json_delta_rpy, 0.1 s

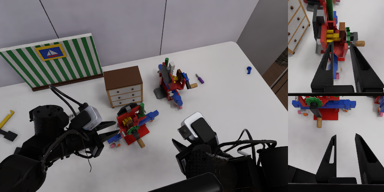R 187 -104 198, 72 23 -65, 31 -95 0, 26. L 276 55 160, 27 -83 -49, -95 -31 0, 22. Camera 58 25 663, 51 -13 -85, -26 -97 0

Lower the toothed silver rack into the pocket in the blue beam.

{"left": {"position": {"x": 3.8, "y": 7.3, "z": -2.4}, "rotation": {"roll": -0.9, "pitch": 3.2, "yaw": 3.6}, "grip": 0.42}}
